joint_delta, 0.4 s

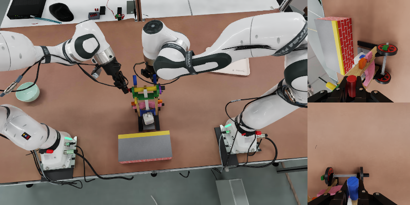R joints 29 -3 34 -124 -1 122 64, 239 -54 258, 4 -2 -100, 0 -100 2, 19. L joints -39 -9 -11 -138 -44 116 -120, 186 99 255, -49 -35 -80, 85 -1 -52, 17. Camera -264 -18 1050, 42 -2 -91, -8 -100 -1

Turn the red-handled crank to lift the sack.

R499496499491500509499481 L480465478455478531489483
